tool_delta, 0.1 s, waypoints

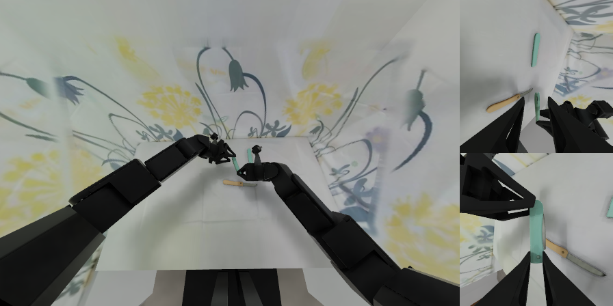R 52 529 199, -68 70 22, 74 64 22, 19. L 10 529 276, 77 63 0, 62 -76 19, 39. Base. Camera 641, 1 87 49, 100 -1 0

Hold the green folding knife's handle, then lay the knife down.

R499500501500500500481 L500500500500500500501 B500500500
